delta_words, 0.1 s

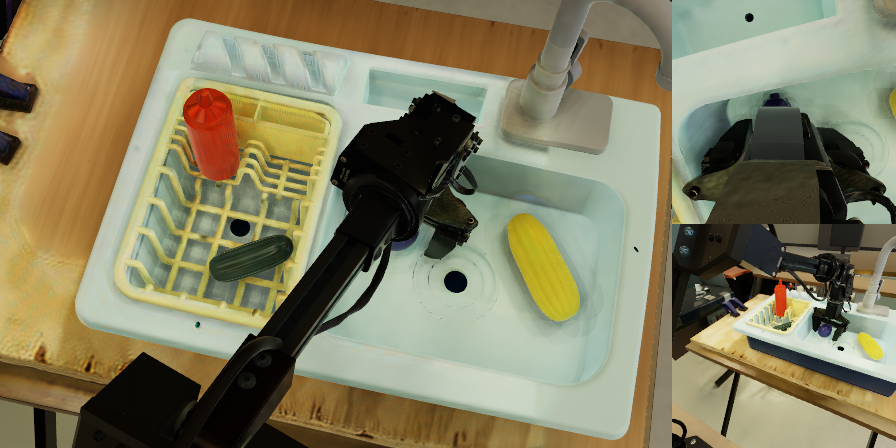R 51 701 299, -7 100 4, 90 8 -43, 51. Camera 718, 0 92 39, 100 0 0

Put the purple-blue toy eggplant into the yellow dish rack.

R right 1 down 1 near 1 ccw 1 close 40
